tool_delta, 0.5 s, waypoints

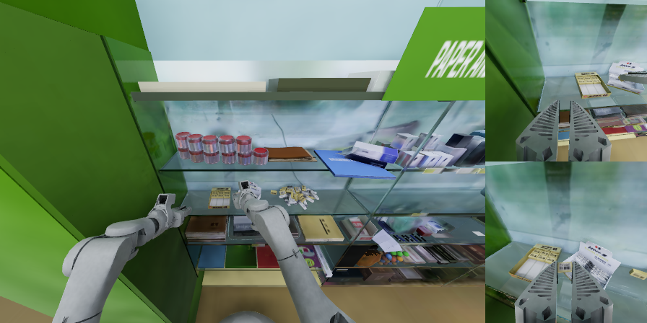R -25 547 575, -24 52 82, 96 -1 29, 36. L -277 540 467, 8 59 80, 100 0 -10, 25. Base. Camera 638, 0 50 87, 100 0 0

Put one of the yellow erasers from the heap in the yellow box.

R509426531513492493492 L500500500500500500499 B500500500
